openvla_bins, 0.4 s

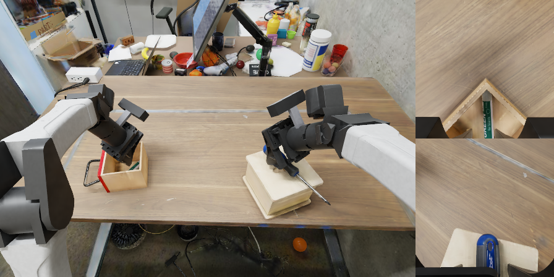R 189 48 630, -38 9 92, 82 -43 38, 63. L -252 68 720, 23 41 88, 79 44 -42, 30. Camera 631, -1 -69 -73

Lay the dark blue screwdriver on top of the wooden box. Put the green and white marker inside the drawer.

131 122 88 129 128 128 242 128 114 92 127 128 128 199
